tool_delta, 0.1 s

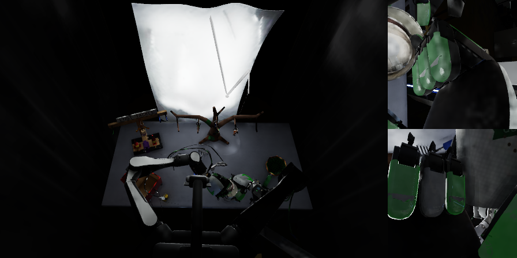R 201 1231 391, -86 42 -28, 25 -13 -96, 67, tips 37 118 70, 41 24 77, 23 75 5, 37 73 -8, 46 76 -27. L 170 1157 412, 50 85 16, 36 -4 -93, 62, tips 18 -115 84, 20 -27 87, 17 -74 18, 35 -74 8, 51 -73 -3. Camera 1291, 0 83 56, 100 0 0

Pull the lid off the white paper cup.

R500500500500500500457t500501500i500500500 L502501495500500500489t500500500i500501500
